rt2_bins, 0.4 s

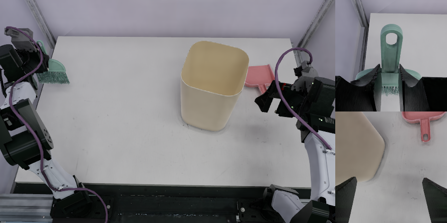R 308 -310 203, 82 22 -53, 7 -95 -30, 96. L 490 487 202, 96 0 -26, 1 -100 3, 25. Camera -173 12 956, 50 2 -87, 2 -100 -1

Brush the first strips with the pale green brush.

0 128 128 128 128 128 128 1 127 130 128 128 129 129 255
